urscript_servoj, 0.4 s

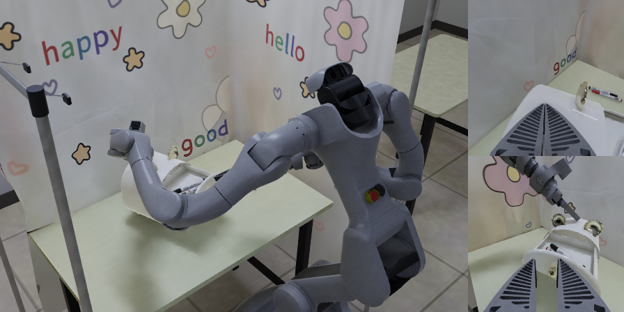R joints -77 -20 -42 -155 -11 -56 8, 342 140 242, 64 66 -41, 73 -68 4, 40. L joints 30 55 9 -103 -27 52 -51, 620 242 250, 52 -55 -66, -73 -69 0, 0. Camera -794 1015 1332, 63 -53 -56, -64 -77 0
servoj([-1.3415, -0.3564, -0.7250, -2.7126, -0.1947, -0.9759, 0.1416]) # right
rq_move(169) # right
servoj([0.5168, 0.9674, 0.1512, -1.7939, -0.4755, 0.9072, -0.8868]) # left
rq_move(255) # left

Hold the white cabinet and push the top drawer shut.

servoj([-1.4874, -0.2514, -0.8054, -2.5387, -0.2577, -0.7779, -0.1145]) # right
rq_move(167) # right
servoj([0.5275, 0.9681, 0.1454, -1.7947, -0.4757, 0.9003, -0.8853]) # left
